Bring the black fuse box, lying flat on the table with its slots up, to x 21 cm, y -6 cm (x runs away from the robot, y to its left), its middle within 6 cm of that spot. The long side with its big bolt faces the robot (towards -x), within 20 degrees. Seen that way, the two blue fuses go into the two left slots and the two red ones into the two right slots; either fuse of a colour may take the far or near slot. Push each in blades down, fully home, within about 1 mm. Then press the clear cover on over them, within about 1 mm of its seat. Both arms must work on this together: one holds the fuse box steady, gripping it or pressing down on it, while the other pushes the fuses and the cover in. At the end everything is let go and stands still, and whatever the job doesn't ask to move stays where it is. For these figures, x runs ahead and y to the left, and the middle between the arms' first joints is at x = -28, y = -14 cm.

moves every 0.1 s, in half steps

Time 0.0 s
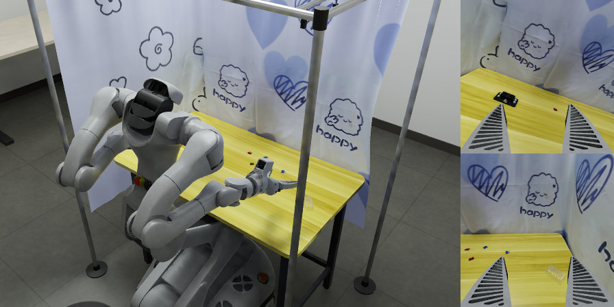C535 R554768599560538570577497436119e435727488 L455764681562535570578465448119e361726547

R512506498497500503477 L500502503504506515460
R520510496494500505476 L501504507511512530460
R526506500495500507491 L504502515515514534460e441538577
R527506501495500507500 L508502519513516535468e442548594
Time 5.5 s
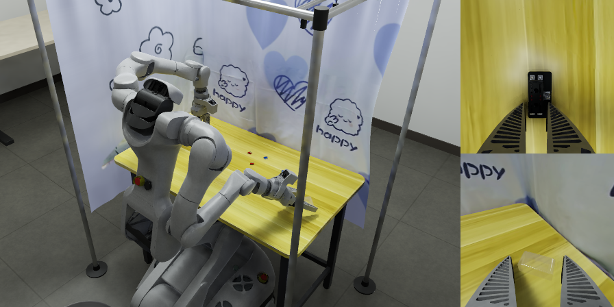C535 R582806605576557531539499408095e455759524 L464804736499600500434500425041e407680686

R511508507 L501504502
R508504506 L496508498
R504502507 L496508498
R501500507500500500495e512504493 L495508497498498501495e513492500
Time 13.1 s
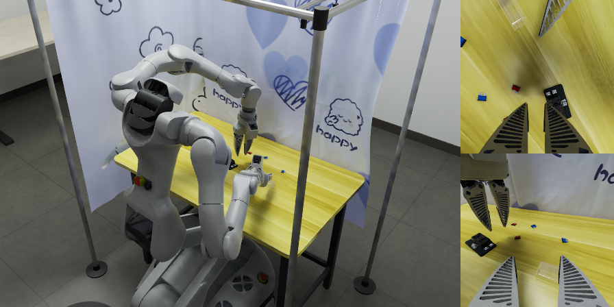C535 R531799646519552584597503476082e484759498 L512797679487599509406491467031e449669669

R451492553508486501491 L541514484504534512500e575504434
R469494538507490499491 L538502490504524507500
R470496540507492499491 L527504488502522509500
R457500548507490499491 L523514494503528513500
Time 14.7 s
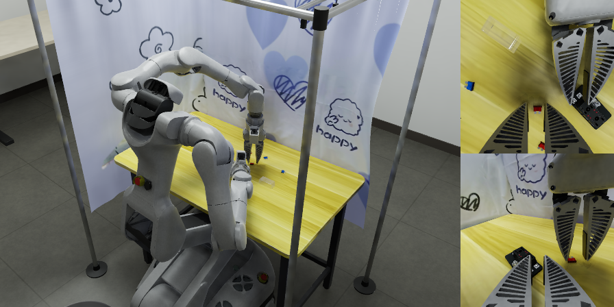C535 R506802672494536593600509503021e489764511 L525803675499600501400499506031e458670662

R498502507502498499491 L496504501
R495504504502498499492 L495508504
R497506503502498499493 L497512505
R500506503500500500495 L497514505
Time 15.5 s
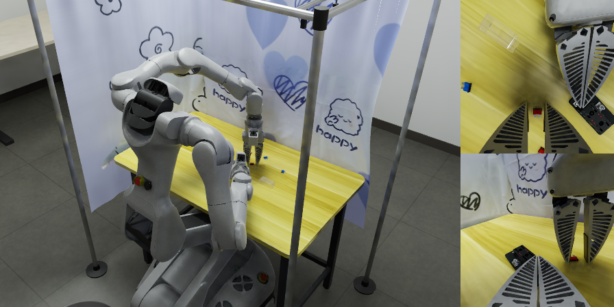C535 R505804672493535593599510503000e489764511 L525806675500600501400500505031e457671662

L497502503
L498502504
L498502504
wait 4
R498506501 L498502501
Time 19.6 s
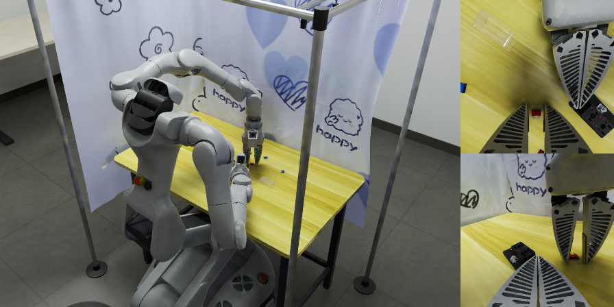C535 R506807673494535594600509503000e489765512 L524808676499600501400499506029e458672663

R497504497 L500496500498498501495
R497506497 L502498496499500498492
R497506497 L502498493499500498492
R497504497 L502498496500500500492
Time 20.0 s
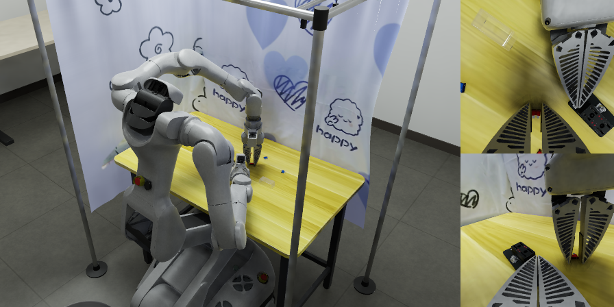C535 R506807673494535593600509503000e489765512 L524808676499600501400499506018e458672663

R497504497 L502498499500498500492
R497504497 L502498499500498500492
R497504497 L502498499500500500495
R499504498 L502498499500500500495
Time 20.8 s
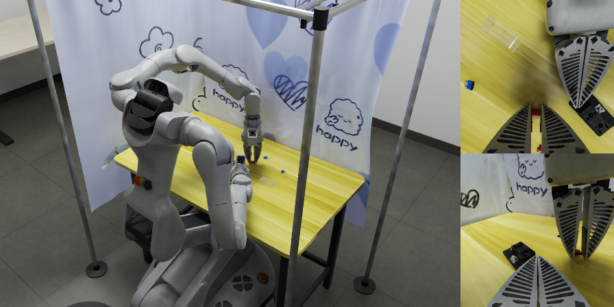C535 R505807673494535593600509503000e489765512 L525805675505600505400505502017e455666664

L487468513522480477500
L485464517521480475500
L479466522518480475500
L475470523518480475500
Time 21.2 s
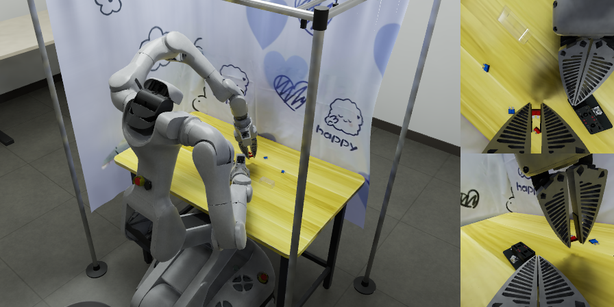C535 R505807673494535593600509503000e489765512 L523798678522595520404524489017e445656667

L472472523518482475500
L471472521517482473500e450506533
L472474523516482472500e446524541
L465482521513482471500
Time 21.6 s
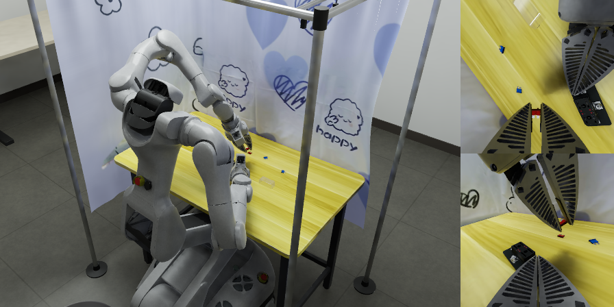C535 R505807673494535593600509503000e489765512 L519792683538585536413546482017e436657674

L466486518513482471500
L467488517511484473500
L465496513510484471500
L466498512509484470500
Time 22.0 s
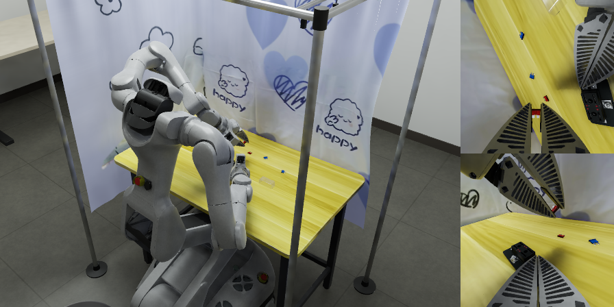C535 R505807673494535593600509503000e489765512 L516786687552570548429567479017e426671682

L461510509508484472500e468580521
L468508505507486471500e486562509
L488494507509488464500
L485500507511488463500e464606506
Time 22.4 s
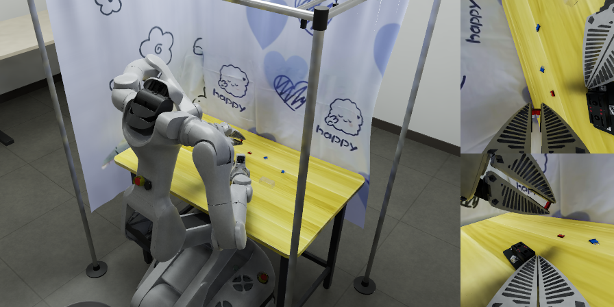C535 R505807673494535593600509503000e489765512 L513784689563553557449583479017e419686684

L480516501479470458500
L483524495444456450500
L479526496433450446500
L479526494434450445500e374604466
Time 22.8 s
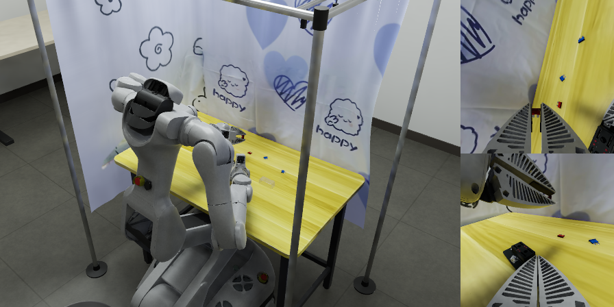C535 R505807673494535593600509503000e489765512 L514780692565546560496581442017e400705683

L469546484433452449500
L469552478428454450500
L475548476430454449500
L483532485433452446500e430584433
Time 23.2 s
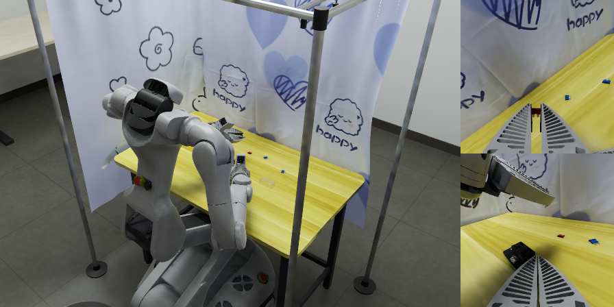C535 R505807673494535593600509503000e489765512 L513780693565547560547538420017e381722673

L474550465459472459500
L474538465489490468500
L468528464499496470500
L460526460502494470500e446548433
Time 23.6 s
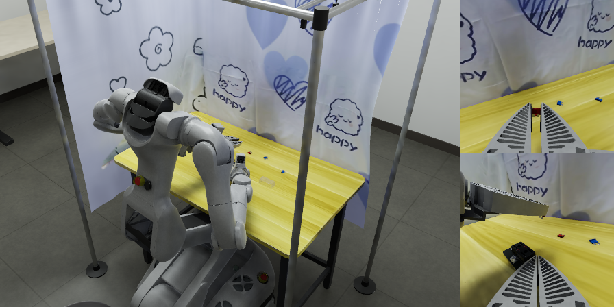C535 R505807673494535593600509503000e489765512 L508783688571534562561516422017e371731663

L460532458503494472500e451556424
L461548452498498476500
L471536464498498481500
L479526478499498483500
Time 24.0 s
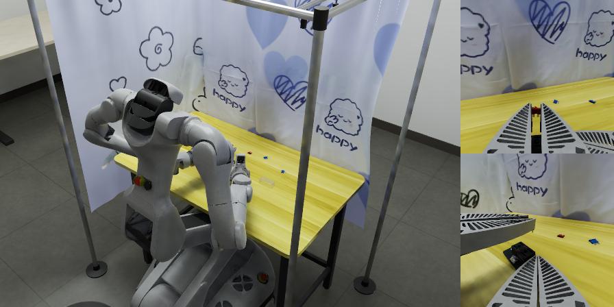C535 R505807673494535593600509503000e489765512 L502788681574522564564507423017e365739653

L489522483500500482500e486538445
L491522486500500484500e486538442
L486530480498498488500
L493516488501500492500
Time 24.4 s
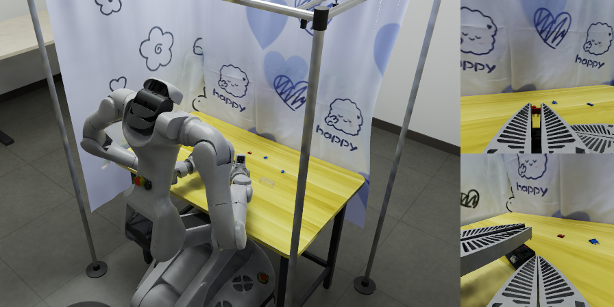C535 R505807673494535593600509503000e489765512 L500792680575512564565500424017e364746643

L498510494
L499510496e494512477
L499512493e493514472
L497520490
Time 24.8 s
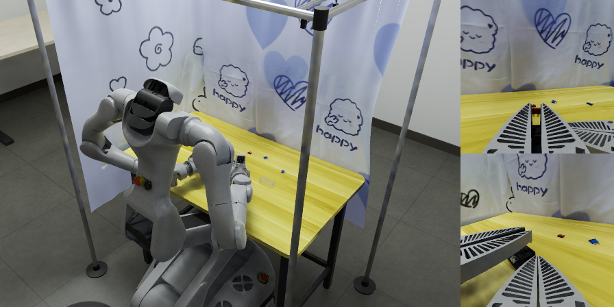C535 R505807673494535593600509503000e489765512 L500794679576512564565500424017e363747640

L499514493
hold
hold
hold
hold
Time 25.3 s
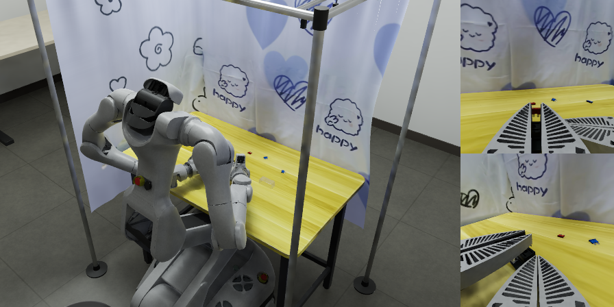C535 R505807673494535593600509503000e489765512 L500795679576512564565500424017e364748639

hold
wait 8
L498508501498498501500
R499504498 L497516503497496503500
R499504498 L498516504
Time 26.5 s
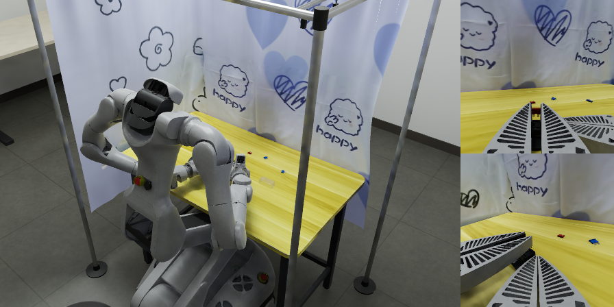C535 R505807673494535593600509503000e489765512 L500796679575512565565500424017e364749638

R499504498 L498514504
R499504498 L498510504e495508481
R499504498 L500508503e494508479
R499504498 L497514497
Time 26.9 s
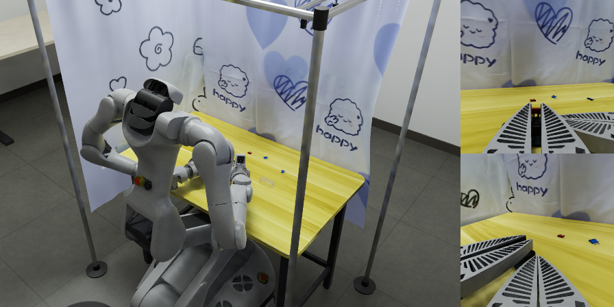C535 R505807673494535593600509503000e489765512 L500798679575513565566499425017e364750636

R499504498 L498512501
R499504498 L498508504
R499504498 L500506503
R499504498 L501506502
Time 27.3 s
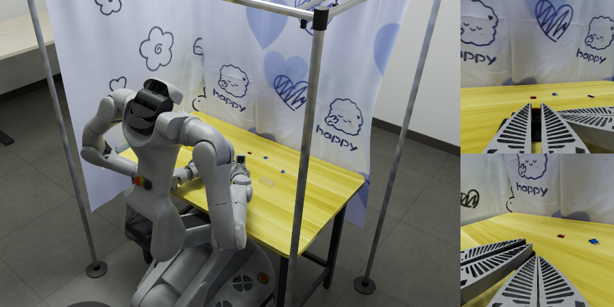C535 R505807673494535593600509503000e489765512 L499800679575513565566500425017e364751635

R499504498 L501508502e499506486
R499504498 L500510500e499506486
R500504497 L496514498
R499504498 L497510500
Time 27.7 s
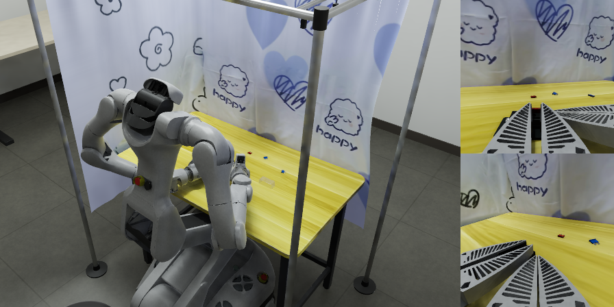C535 R505807673494535593600509503000e489765512 L499801679575513565566500425017e364752633

R499504498 L499506498
R502504499
R502504499
R500504497
R500504497
R502504499
R502504499
R500504497
R502504499
R502504499
R500504497
R502504499
R502504499 L500500500500500500514
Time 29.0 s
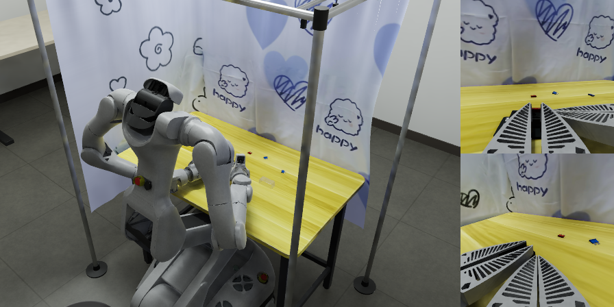C535 R505807673494535593600509504000e489765512 L500801679575513565566500425019e364752633

R500504497 L500500500500500500506
R502504499 L501486504
R502504499 L504472507
R502504499 L504476507500500500492
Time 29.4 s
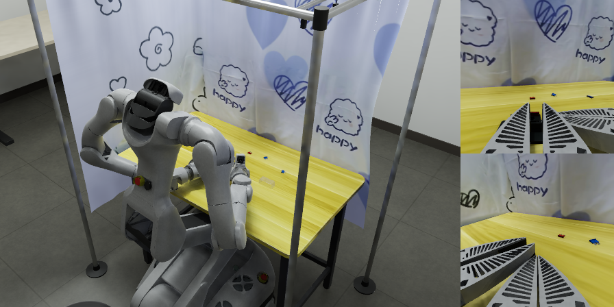C535 R505807673494535593600509504000e489765512 L500799678575513565565500424021e363751634

R502504499 L501488507500500500495
R502504499 L499496506500500500492
R502504499 L501494504502500499493
R502504499 L501494504502498499494
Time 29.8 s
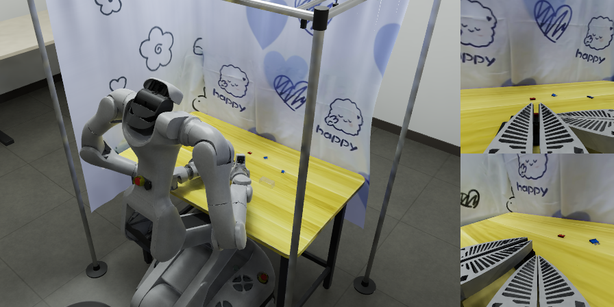C535 R505807673494535593600509504000e489765512 L500799679575514565565500424010e363751634

R502504499 L501494504500498497495
R502504499 L501494504500500500495
R502504499 L500496503
R502504499
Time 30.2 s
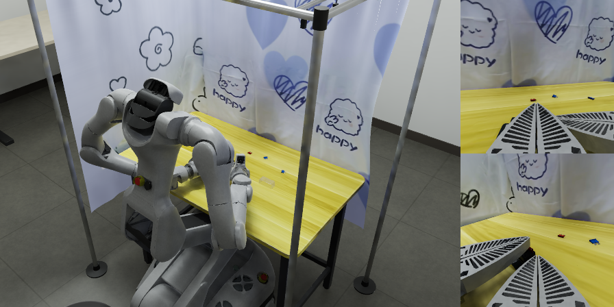C535 R505807673494535593600509504000e489765512 L500798679575513565566500425000e363750635

R502504499
R502504499
R502504499 L500504500
R502504499 L500506500
R502504499 L500508500
R502504499 L502508499e500508487
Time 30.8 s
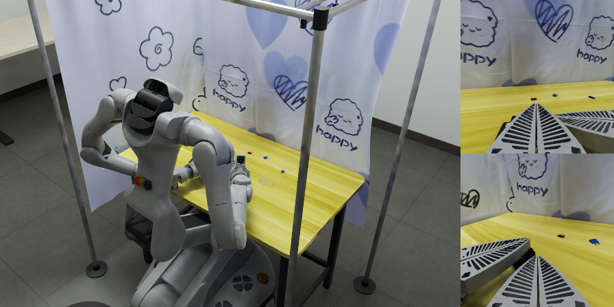C535 R505807673494535593600509504000e489765512 L500799680575514565566500425000e363751634

R502504499 L502504499e500506487
R502504499 L499502498
R502504499
R502504499
R502504499
R502504499
R502504499
R502504499
R502504499
R502504499
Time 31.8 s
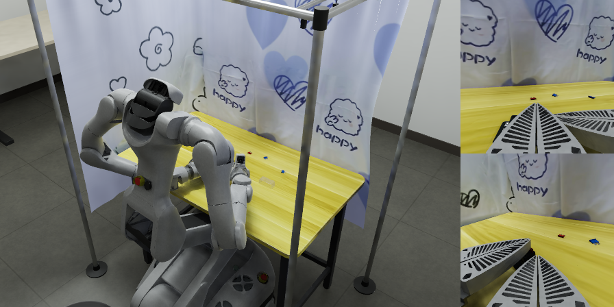C535 R505807673494535593600509504000e489765512 L500799679575513565566500425000e363751633

R502504499
R502504499
R502504499
R502504499 L499496498
R502504499 L497492497
R502504499 L500482497
R502504499 L501474502
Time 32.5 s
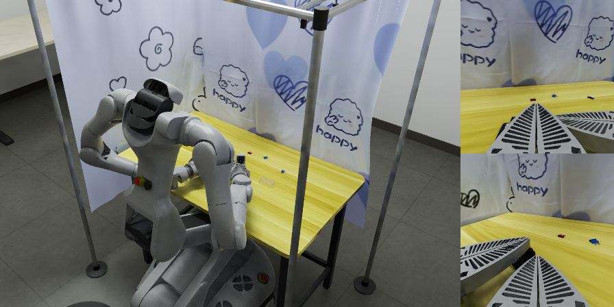C535 R505807673494535593600509504000e489765512 L500797679575514565565501424000e362750634

R502504499 L509468505495506509531
R502504499 L518470506488510520531
R502504499 L535470508489514524518
R502504499 L549470512489516524500
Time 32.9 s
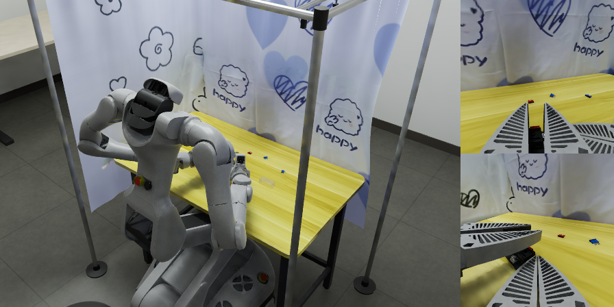C535 R505807673494535593600509504000e489765512 L505793682576530558560503420030e360743642

R502504499 L559470519489518524500
R502504499 L563470521489520522500e535484552
R502504499 L562472522491520520500e543490550
R502504499 L558478517488520520500
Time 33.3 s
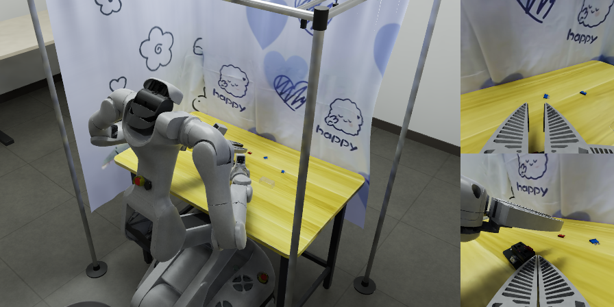C535 R505807673494535593600509504000e489765512 L516790685576548544548505412030e367739653

R502504499 L547476516490522519500
R502504499 L532480517490522519500
R502504499 L517486512530536527500
R502504499 L509486511571554533500
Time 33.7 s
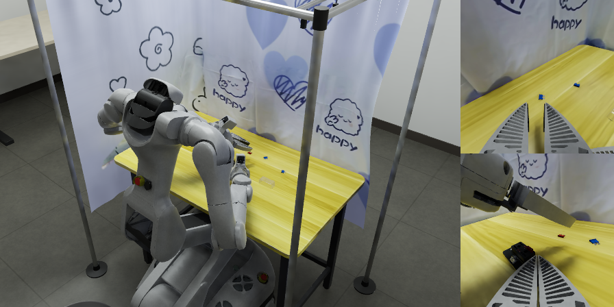C535 R505807673494535593600509504000e489765512 L521790686574559532523522405030e375731665

R502504499 L504484507582562534500
R502504499 L504476517583562533500
R502504499 L505474516578556529500
R502504499 L505472516551534518500
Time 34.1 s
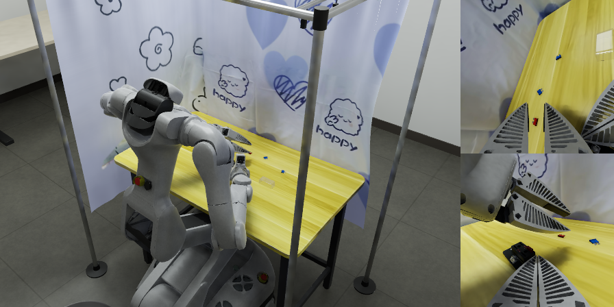C535 R505807673494535593600509504000e489765512 L521790686574559533477568431030e380717675

R502504499 L507472515552538519500
R502504499 L505488503574554530500
R502504499 L509480505585564534500
R502504499 L511478507592570536500
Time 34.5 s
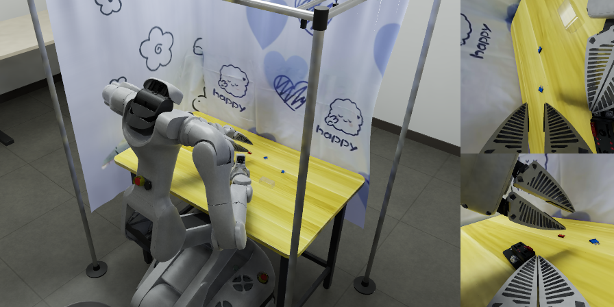C535 R505807673494535593600509504000e489765512 L521790685574558534450581470030e383711678

R502504499 L505484509598574541500
R502504499 L500494510567556544500
R502504499 L497502513534534545500
R502504499 L505496516509518536500e527464514
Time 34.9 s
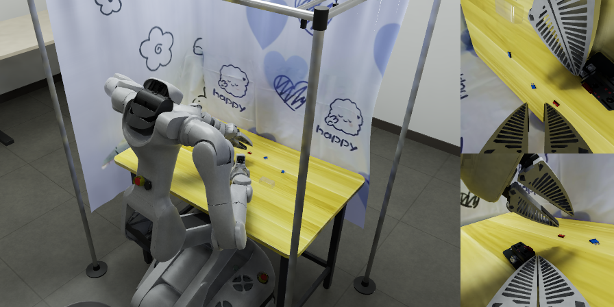C535 R505807673494535593600509504000e489765512 L519791687569565533427564524030e387702682

R502504499 L509500511501516533500e534470513
R502504499 L502518506499516534500
R502504499 L507512512498516533500
R502504499 L510508515498518533500
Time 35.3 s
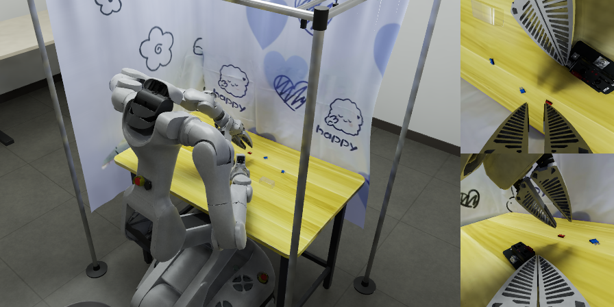C535 R505807673494535593600509504000e489765512 L519794690553581526416545532030e395697684

R502504499 L510510518500518531500
R502504499 L510512518497518531500
R502504499 L507516515495518532500
R502504499 L507516515494520531500
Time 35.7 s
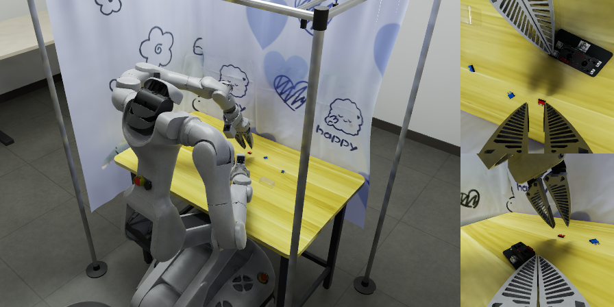C535 R505807673494535593600509504000e489765512 L520798696533593518412523542030e412690685

R502504499 L507516512494520531500
R502504499 L506516511493520532500
R502504499 L507514505491520530500
R502504499 L507506499495514517500
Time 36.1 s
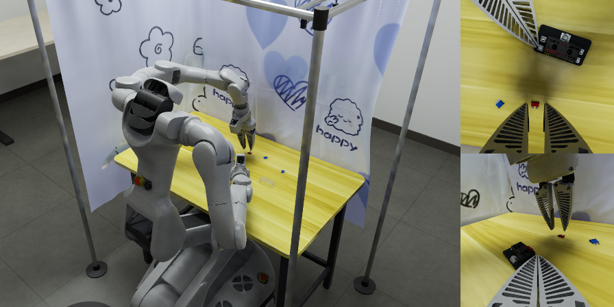C535 R505807673494535593600509504000e489765512 L520801699515598511415507552030e433687680

R502504499 L508506494494514518500e593480455
R502504499 L502512496489516524500e642490415
R502504499 L514494499494514515500
R502504499 L511500488498508507500e561502455
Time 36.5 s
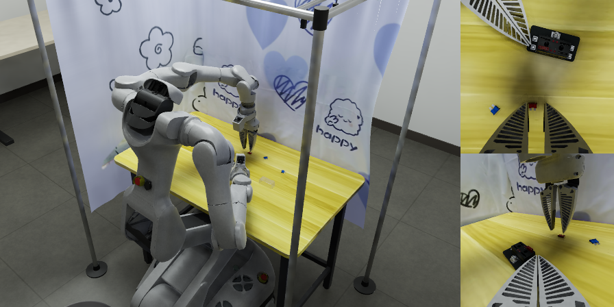C535 R505807673494535593600509504000e489765512 L519803700503600506419499558030e451686671

R502504499 L507508486
R502504499 L508506494
R502504499 L505508496
R502504499 L500512497
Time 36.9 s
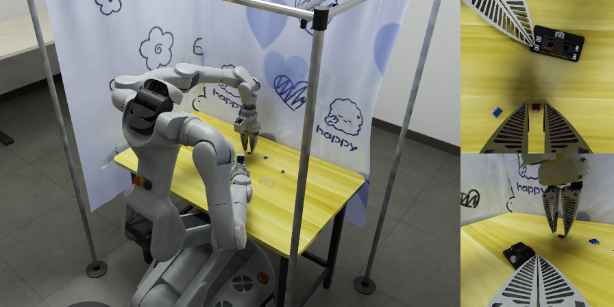C535 R505807673494535593600509504000e489765512 L520805699503600506419499558030e453686668

R502504499 L497510497
R502504499 L496506495
R502504499 L497502497
R502504499 Le508500494
